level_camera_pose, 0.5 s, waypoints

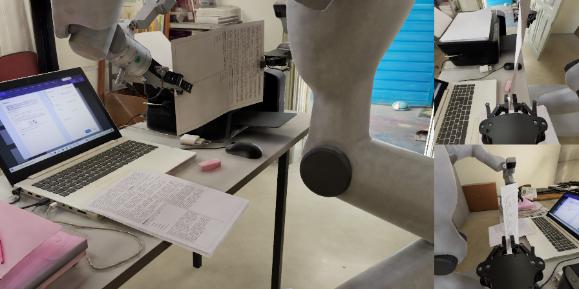R 112 184 1063, -57 7 -82, -82 0 57, 9. L -87 204 868, 42 54 73, 87 0 -50, 9. Camera 443, 0 36 93, 100 0 0
R528546516443507418418500557009 L478551467542554573587500450009

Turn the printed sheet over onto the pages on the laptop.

R528546516443507418418500557000 L478551467542554573587500450000
